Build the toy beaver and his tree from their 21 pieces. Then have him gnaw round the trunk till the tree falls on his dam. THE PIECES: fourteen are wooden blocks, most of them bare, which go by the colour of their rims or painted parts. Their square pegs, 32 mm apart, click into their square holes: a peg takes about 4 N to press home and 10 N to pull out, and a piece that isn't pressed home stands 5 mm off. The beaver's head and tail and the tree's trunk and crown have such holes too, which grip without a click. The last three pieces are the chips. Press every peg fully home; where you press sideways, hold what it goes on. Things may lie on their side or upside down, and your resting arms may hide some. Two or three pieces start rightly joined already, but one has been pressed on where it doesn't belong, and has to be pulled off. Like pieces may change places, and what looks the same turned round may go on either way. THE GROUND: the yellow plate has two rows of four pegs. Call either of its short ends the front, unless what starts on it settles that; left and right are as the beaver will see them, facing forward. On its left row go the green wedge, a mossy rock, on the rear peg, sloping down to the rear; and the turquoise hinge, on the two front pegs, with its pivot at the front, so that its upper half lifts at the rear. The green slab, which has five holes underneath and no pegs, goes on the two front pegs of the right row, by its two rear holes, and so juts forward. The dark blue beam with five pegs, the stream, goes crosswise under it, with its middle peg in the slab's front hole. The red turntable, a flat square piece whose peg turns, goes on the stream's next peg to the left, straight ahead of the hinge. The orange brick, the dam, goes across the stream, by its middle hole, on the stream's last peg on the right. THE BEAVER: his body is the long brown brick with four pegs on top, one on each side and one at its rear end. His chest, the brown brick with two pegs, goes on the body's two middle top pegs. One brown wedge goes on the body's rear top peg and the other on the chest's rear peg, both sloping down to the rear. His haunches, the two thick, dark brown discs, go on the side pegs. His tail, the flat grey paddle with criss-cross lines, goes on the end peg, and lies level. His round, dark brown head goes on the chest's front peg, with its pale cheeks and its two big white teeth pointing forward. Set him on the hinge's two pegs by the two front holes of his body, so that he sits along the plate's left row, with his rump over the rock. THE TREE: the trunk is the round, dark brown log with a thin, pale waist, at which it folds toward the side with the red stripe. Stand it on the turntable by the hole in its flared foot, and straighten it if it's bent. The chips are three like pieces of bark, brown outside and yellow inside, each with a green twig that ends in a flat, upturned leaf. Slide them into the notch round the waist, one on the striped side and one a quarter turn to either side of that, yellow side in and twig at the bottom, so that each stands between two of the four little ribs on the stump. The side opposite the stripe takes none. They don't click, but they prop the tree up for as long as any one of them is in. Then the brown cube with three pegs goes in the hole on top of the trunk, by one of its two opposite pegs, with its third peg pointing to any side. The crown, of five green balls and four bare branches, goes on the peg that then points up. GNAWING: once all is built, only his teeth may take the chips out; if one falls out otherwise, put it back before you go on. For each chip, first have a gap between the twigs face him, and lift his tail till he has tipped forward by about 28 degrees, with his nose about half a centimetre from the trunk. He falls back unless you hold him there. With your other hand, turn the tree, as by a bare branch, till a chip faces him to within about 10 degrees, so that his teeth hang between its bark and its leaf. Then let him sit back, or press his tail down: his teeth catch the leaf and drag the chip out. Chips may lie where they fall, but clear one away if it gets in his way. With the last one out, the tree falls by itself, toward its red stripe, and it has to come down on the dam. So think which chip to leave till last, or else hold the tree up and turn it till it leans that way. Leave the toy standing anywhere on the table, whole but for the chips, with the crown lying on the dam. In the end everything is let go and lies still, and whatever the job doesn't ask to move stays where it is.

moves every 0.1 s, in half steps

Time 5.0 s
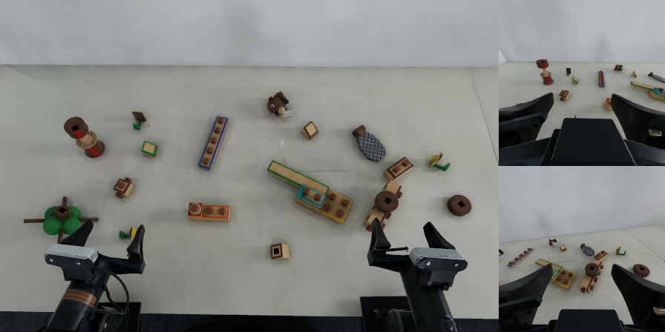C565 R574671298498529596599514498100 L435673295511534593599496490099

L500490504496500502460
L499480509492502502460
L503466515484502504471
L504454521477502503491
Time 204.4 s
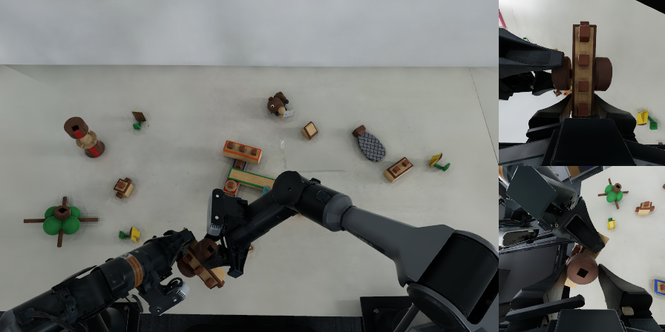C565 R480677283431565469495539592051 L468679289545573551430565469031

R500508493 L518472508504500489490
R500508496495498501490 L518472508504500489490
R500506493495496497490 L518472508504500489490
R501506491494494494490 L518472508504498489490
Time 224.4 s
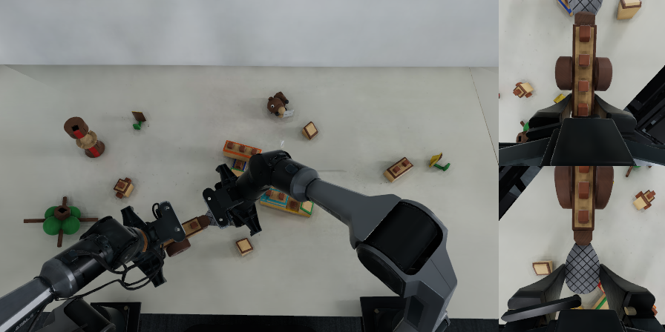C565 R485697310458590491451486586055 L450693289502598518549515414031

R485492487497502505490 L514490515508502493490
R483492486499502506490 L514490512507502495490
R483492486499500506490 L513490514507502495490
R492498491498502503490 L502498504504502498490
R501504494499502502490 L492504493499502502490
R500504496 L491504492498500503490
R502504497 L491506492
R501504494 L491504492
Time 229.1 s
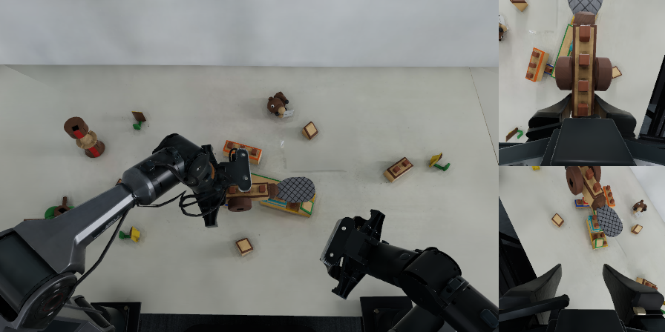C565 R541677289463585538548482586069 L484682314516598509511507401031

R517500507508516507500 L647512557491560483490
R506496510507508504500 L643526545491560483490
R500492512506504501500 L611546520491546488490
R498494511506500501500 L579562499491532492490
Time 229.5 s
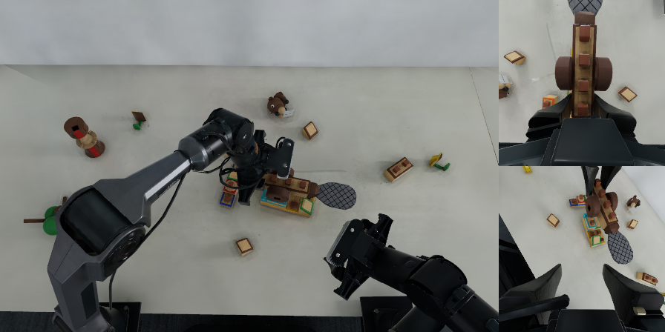C565 R544677288464583542555482582069 L508689325526596497478503403031

R499494509506498501500 L543558485493518496490
R498494508506498501500 L527546485497510498490
R499494506 L517522494
R500496504 L512508495
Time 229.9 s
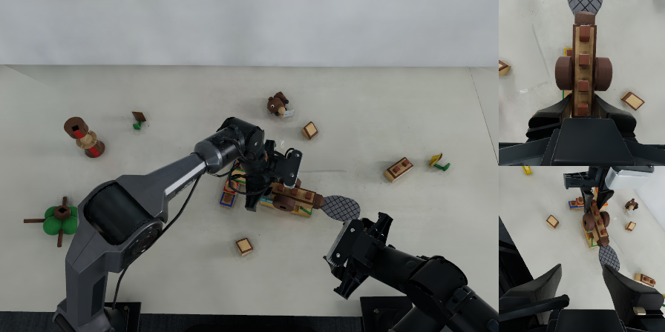C565 R544677289463582543554481582069 L511696323526596493473501404031

L506504494
L506502494
L506502494
L506502494
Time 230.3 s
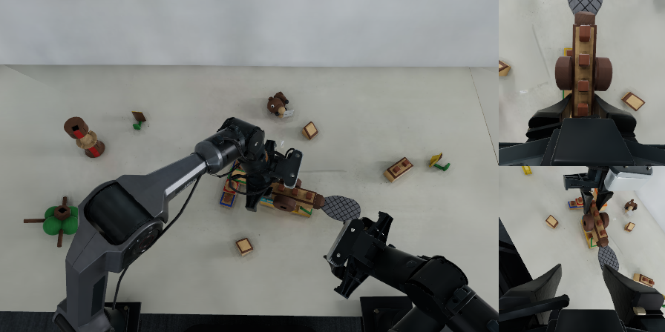C565 R544677289463582544554480582069 L511696323526596493472501404031

L503502495
L502502497
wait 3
L500504500500498500490
L502506501501496503490
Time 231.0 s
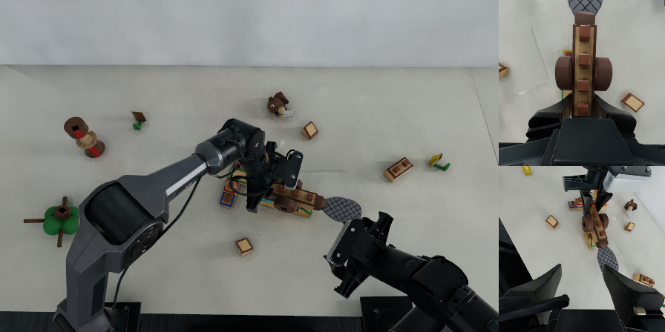C565 R544677289463582544554480582069 L512696322527596493472501404031

L502508501
L502508501
L498504503
L497500505
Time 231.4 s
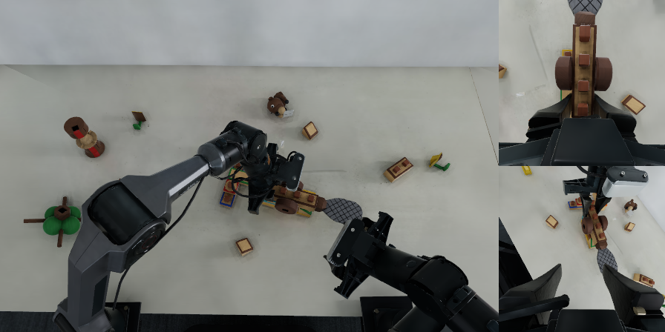C565 R544677289463582544554480582069 L513697322526596493473500404031

L497500505
L495500504
L495500504
L498500503
hold
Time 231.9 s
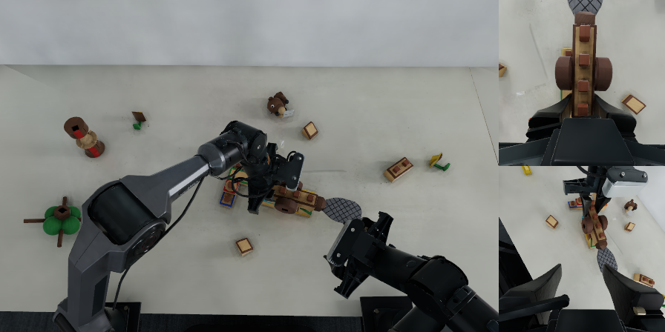C565 R544677289463582544554480582069 L512698322526596493473500404031

hold
hold
hold
L499498502
L501498503
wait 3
L501498503
hold
hold
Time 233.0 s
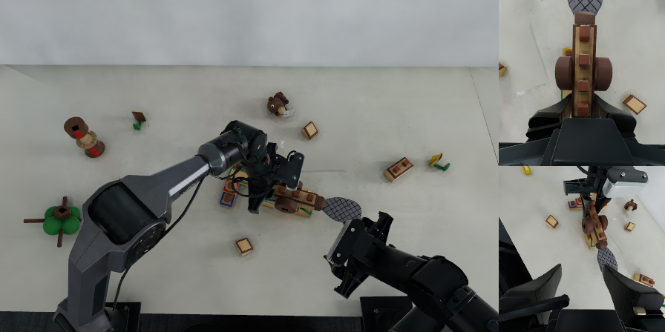C565 R544677289463582544554480582069 L512698322526596493473500404031

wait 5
L500502500
L500504500
L500504500
L499506502
L499506502
L500508500
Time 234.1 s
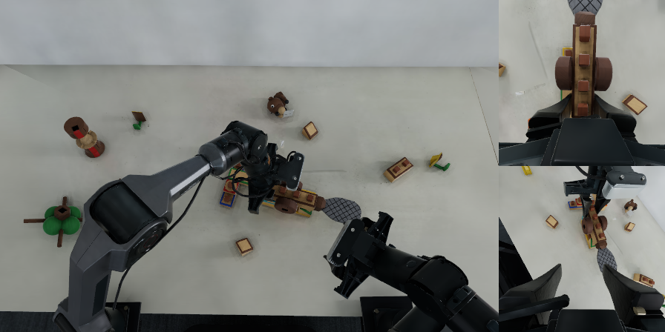C565 R544677289463582544554480582069 L512698322525596493473500404031

L500510500502498501490
L499512502
L497512501
L496512500
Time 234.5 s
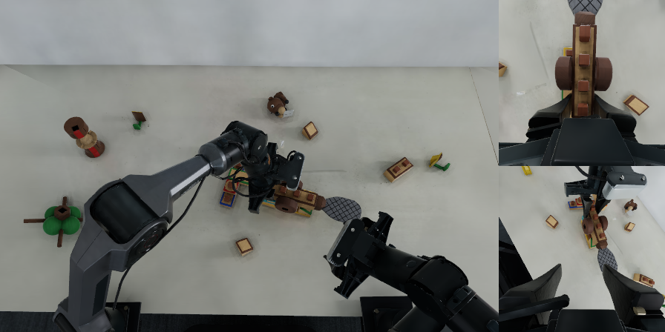C565 R544677289463582544554480582069 L512698323526596494474501404031

L496512500
L496512500
L496512500
L497512498
L497510498
L498504499
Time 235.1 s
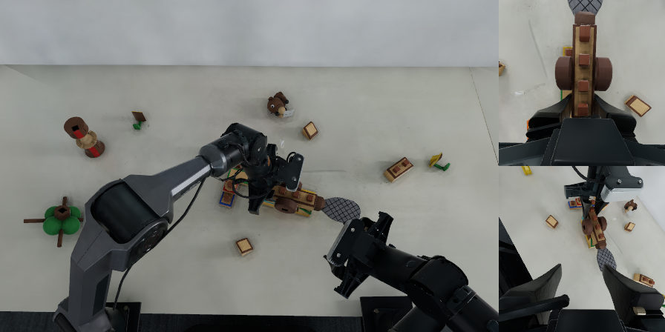C565 R544677289463582544554480582069 L512700323526597494474501403031

hold
L491512495496500502490
L485522489494500506490
L485528487493502508490
L484534484492502509490
L484532484495502509490
L485532482497502510490
L483532486493502512490
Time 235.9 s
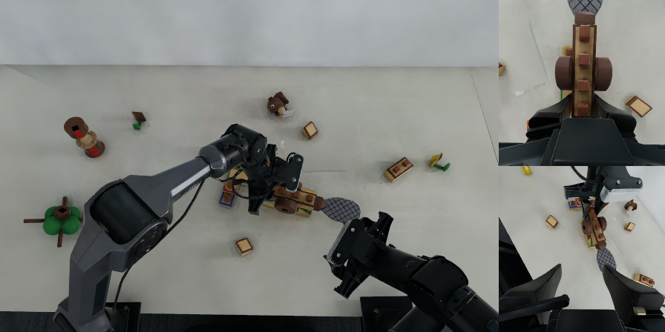C565 R544677289463582544554480582069 L512700323526597495474502403031

L482532487490500513490
L482530487488500509490
L484530491487500506490
L486532488489500503490
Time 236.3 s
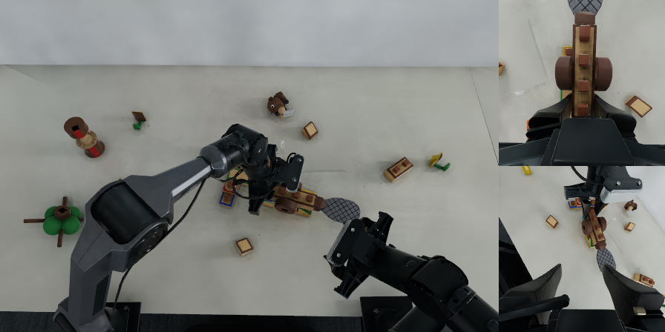C565 R544677289463582544554480582069 L512700323525597495474502403031

L484532488492502502490
L485534487493502505490
L487534483492502509490
L487532483494502510490
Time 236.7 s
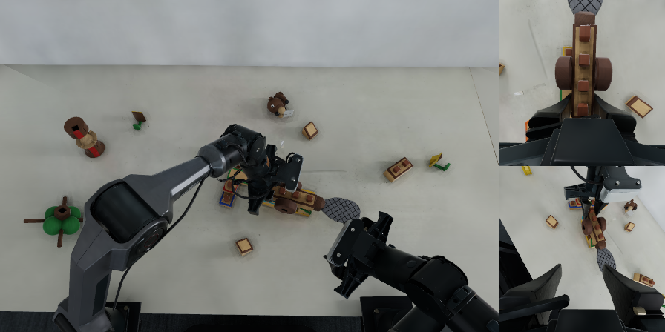C565 R544677289463582544554480582069 L512700323526596494474501403031

L485532482492502509490
L493516492495500504490
L500502500499500502490
L500500500
L502498501499500502490
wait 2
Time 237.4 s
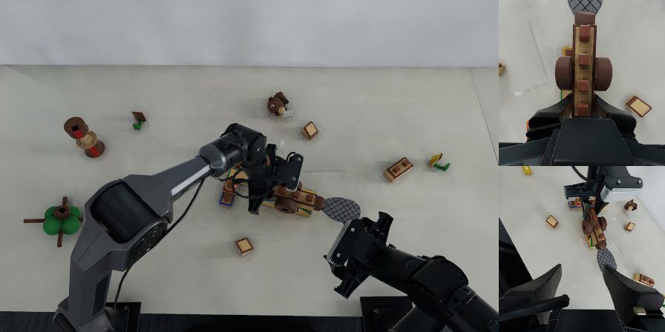C565 R544677289463582544554480582069 L512700323526596494474501403031

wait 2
L494512494498500503490
L486520488494502506490
L485524487493502508490
L481526485492502509490
L484526484496502511490
L484526484498502511490
L486526485495502513490
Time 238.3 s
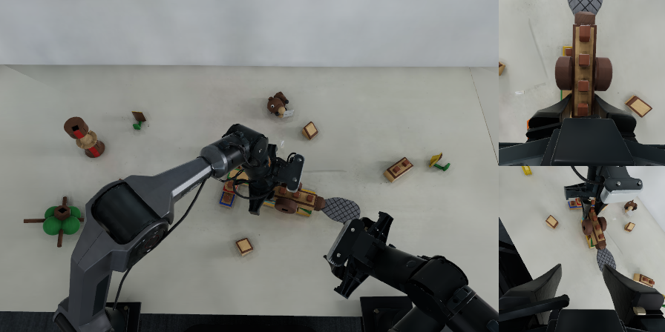C565 R544677289463582544554480582069 L512700323525597496474502403031

L486526485488502516490
L482526487483502509490
L483526490481500501490
L484528488489502496490
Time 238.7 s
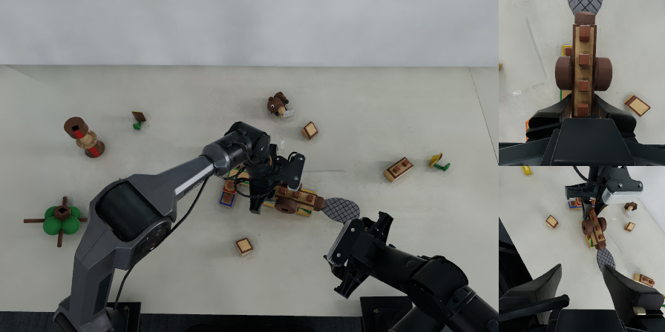C565 R544677289463582544554480582069 L512700323524597493474499403031

L484528488495502493490
L484528484501502498490
L486526480507502504490
L486526480504502514490
